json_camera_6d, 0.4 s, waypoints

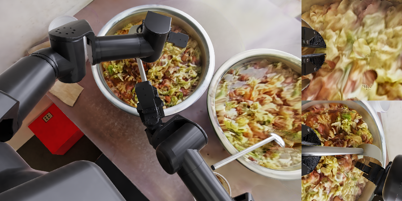R -15 -40 804, -12 -53 84, 96 -27 -3, 19. L 1 -262 966, -7 -7 100, -26 96 5, 11. Camera 962, 0 -28 -96
{"right": {"position": [-0.015, -0.040, 0.804], "rotation": [-0.239, -0.803, -0.547, 0.964, -0.266, -0.031], "gripper": 0.019}, "left": {"position": [0.001, -0.262, 0.966], "rotation": [0.963, 0.255, 0.087, -0.260, 0.965, 0.047], "gripper": 0.011}}

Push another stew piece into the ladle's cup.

{"right": {"position": [-0.017, -0.038, 0.804], "rotation": [-0.238, -0.803, -0.547, 0.964, -0.264, -0.031], "gripper": 0.000}, "left": {"position": [0.013, -0.262, 0.941], "rotation": [0.962, 0.253, 0.107, -0.259, 0.965, 0.049], "gripper": 0.017}}
